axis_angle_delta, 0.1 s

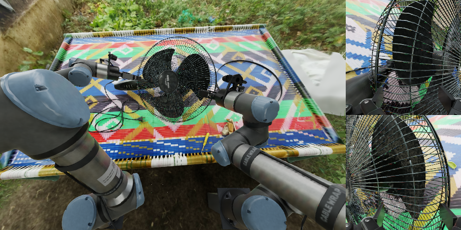R 503 -168 223, 69 39 -61, 14 -90 -41, 88. L 643 193 183, 19 -87 -45, -68 -45 58, 88. Camera 87 -5 754, 48 0 -88, 0 -100 0

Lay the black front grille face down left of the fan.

right position: 0.2 0.3 0.1; rotation: 0.51 -0.81 -0.29 0.1; gripper: 8.7
left position: -0.1 -0.4 -0.1; rotation: -0.62 0.76 -0.19 0.3
